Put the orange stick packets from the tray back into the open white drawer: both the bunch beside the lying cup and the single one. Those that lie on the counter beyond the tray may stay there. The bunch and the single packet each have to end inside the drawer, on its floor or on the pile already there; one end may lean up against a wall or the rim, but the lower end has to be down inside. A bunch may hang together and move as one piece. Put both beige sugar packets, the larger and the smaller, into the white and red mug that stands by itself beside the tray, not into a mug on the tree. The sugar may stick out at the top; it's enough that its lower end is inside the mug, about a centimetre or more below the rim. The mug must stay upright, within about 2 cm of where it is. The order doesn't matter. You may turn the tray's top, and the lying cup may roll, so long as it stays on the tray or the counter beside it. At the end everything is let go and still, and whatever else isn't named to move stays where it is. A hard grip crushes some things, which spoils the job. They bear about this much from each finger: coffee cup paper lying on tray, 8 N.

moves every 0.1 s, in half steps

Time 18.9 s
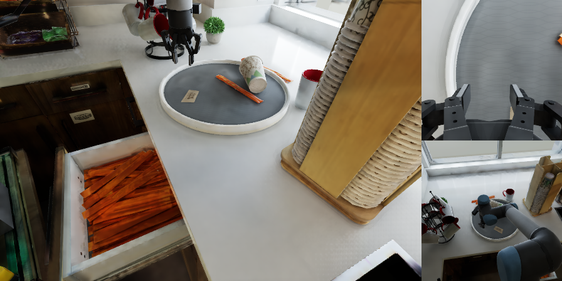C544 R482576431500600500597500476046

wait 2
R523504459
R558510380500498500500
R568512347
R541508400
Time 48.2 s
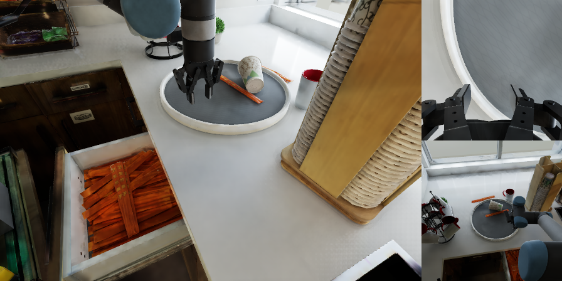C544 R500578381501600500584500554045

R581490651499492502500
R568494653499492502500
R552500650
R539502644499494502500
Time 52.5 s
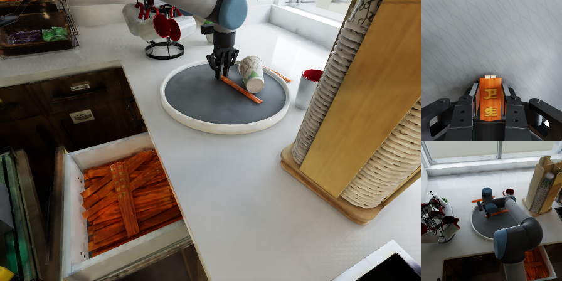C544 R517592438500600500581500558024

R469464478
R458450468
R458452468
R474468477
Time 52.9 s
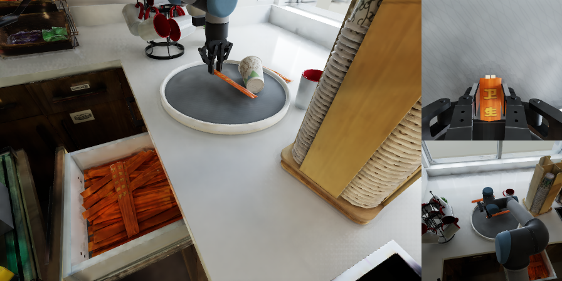C544 R509584433500600500581500558024

R491488489
hold
R501502496
R501502496
R503502497
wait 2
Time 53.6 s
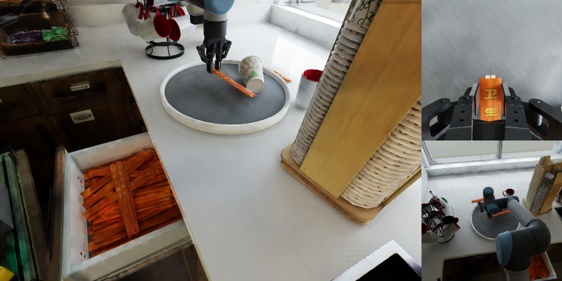C544 R509583432500600500581500558024

R500500494
R494494477
R487484454
R479474431500502500490
R469470411500504500490
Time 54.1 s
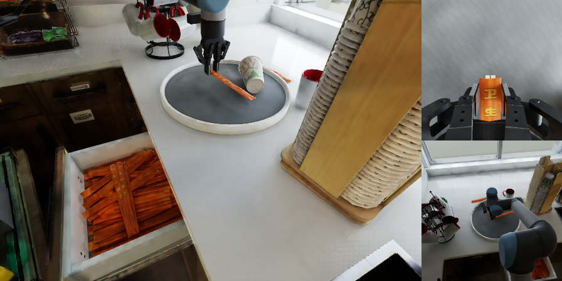C544 R506580423500600500582500558024

R458466393500506500490
R443466378500506500490
R428468367500506500490
R411474360501506498490
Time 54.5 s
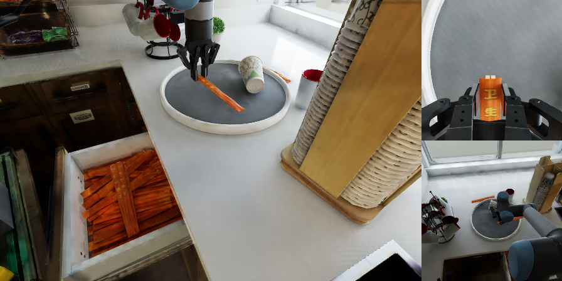C544 R495575401499600499584501554024

R398482356501508498490
R385490358501508498490
R373502362500508500490
R364512372500508500490
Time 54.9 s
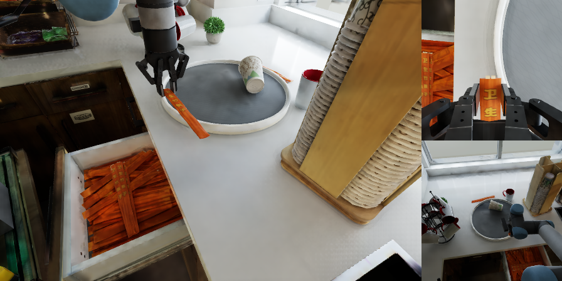C544 R473574375500600500587500550024

R358522383500508500490
R357532395500506500490
R361538409500506500490
R369544424
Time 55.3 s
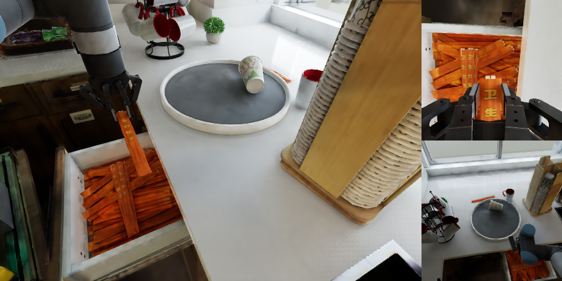C544 R447580356500600500589501546024

R379546438500506500490
R394544451
R415538463500504500490
R437530474
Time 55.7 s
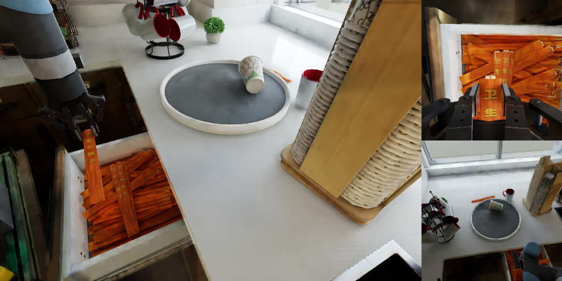C544 R428588347500600500590500544024

R460520486500502500490
R483508493
R496502499
hold
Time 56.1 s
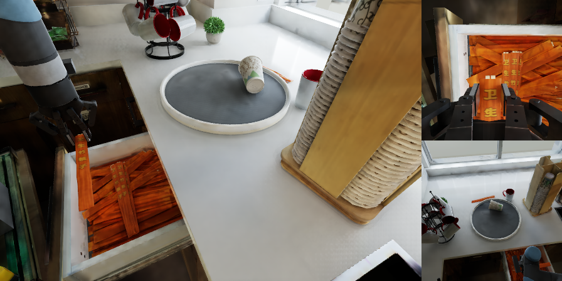C544 R425589346500600500590500544024

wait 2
R500506500
R506516502
R512532502
R516546503
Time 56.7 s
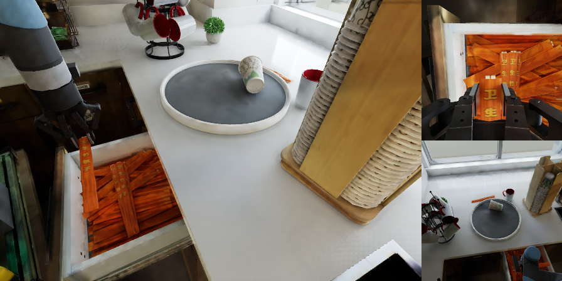C544 R426593346500600500590500544024

R514560502
R512570502
R508578500
R502580501
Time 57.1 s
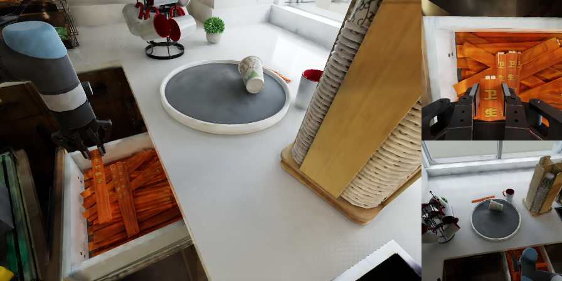C544 R429606347500600500590500544024

R496578499
R488574498
R484566497
R480558498
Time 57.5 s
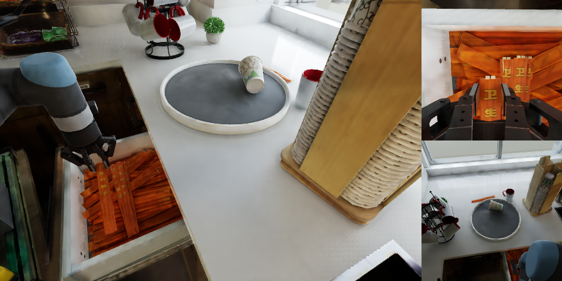C544 R427619346500600500590500544024

R482546499
R484536499
R488522498
R494510500
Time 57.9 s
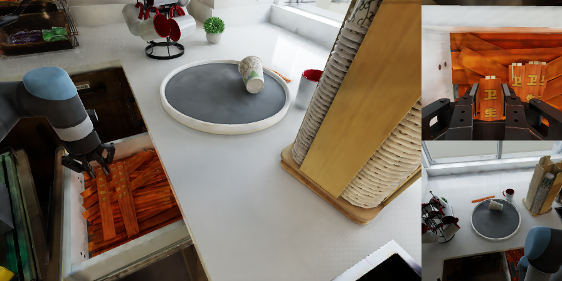C544 R425624346500600500590500544024

R496502501
hold
hold
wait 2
R500500500500500500521
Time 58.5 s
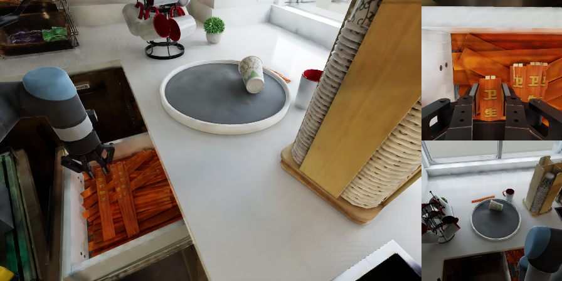C544 R424624346500600500590500544024

R500500500500500500521
R500500500500500500521
R500500500500500500512
R500476500
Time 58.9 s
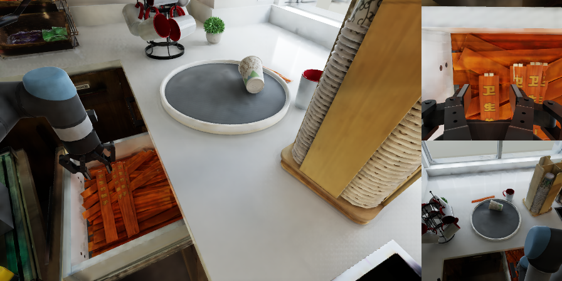C544 R424624346499600500590501544045

R500452500
R502416501
R502402501
R504388499
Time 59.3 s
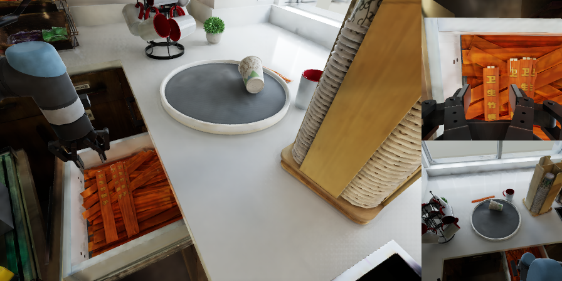C544 R424610346499600500590501544045

R504388499
R504388499
R504390501
R504404501501500498540
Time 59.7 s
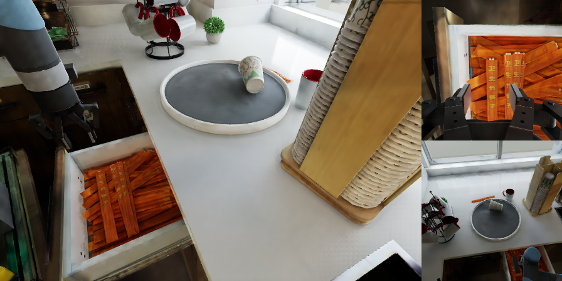C544 R424590346499600500590501544046

R504418501501500498540
R504454499501500498538
R504480499501502498525
R502498499500502500513
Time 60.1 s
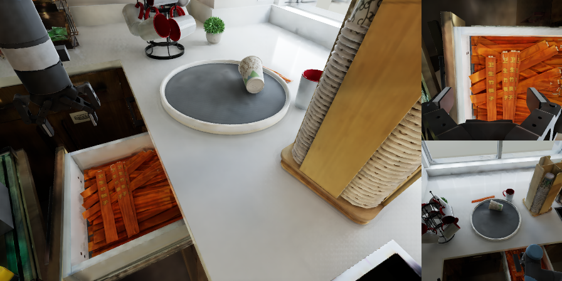C544 R424582346500600500590500543084

hold
hold
hold
hold
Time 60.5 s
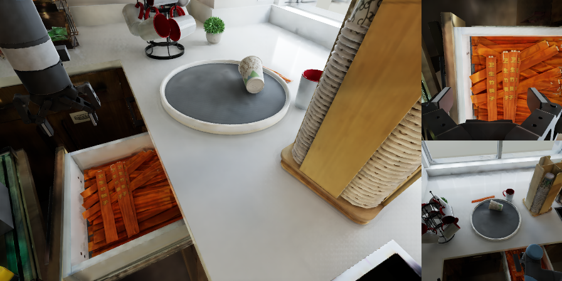C544 R424582346499600500590501543085

hold
hold
hold
hold
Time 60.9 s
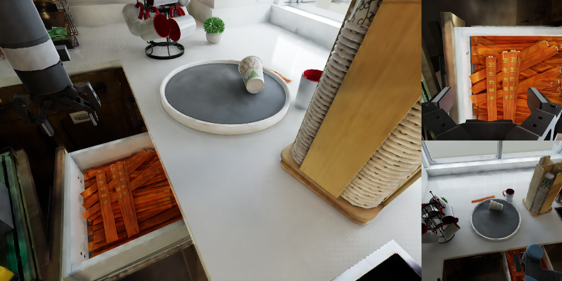C544 R424582346499600500590501543085

hold
hold
hold
hold
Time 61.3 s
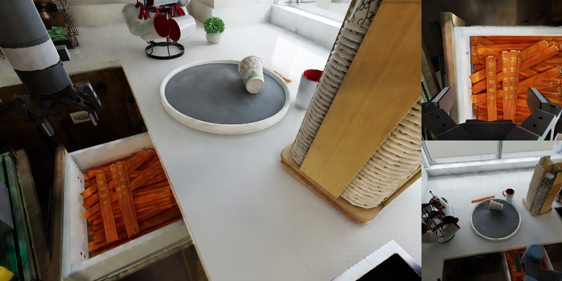C544 R424582346499600500590501543085

hold
hold
hold
hold
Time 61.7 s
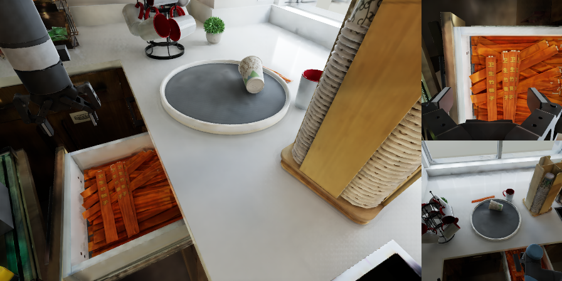C544 R424582346499600500590501543085

done
